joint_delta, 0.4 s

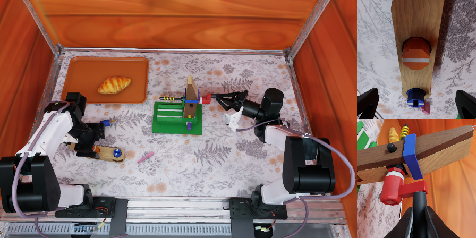R joints 0 88 34 40 -62 -91, 357 -163 194, 47 88 -12, 23 1 97, 14. L joints 2 77 50 -64 15 -81, 201 273 90, -2 -25 -97, 99 -11 1, 75. Camera -146 5 957, 48 -2 -88, 0 -100 3

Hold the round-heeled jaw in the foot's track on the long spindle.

R500500500500500500486 L483517450564505489501
